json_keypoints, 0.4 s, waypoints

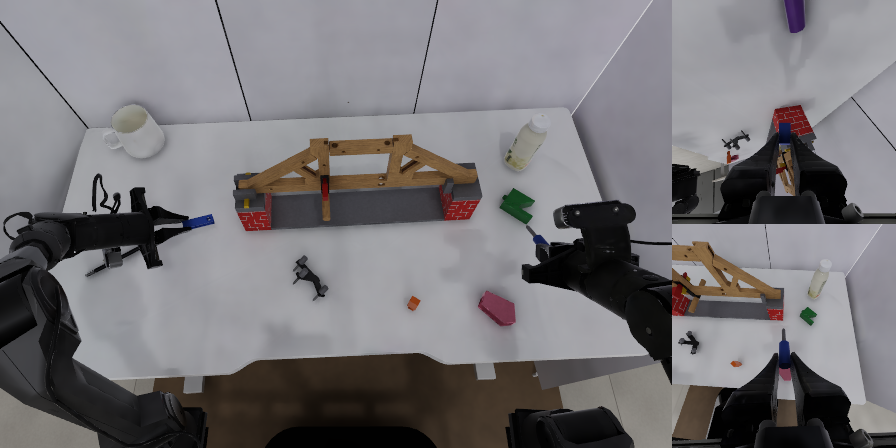R 236 -272 258, 62 10 -78, 14 -99 -1, 14. L 348 333 112, 42 -59 -69, 91 29 31, 14. Camera -5 23 834, 44 2 -90, 1 -100 -2
{"right": {"points": [161.6, -283.3, 351.5, 234.0, -254.9, 258.6, 238.6, -288.2, 258.1]}, "left": {"points": [296.7, 403.1, 194.6, 362.9, 337.7, 117.0, 332.1, 327.9, 106.4]}}

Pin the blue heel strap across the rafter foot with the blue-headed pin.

{"right": {"points": [161.6, -283.3, 351.5, 234.9, -261.7, 258.5, 237.7, -281.5, 258.2]}, "left": {"points": [316.6, 370.2, 247.5, 383.5, 309.8, 167.6, 368.1, 312.7, 155.1]}}
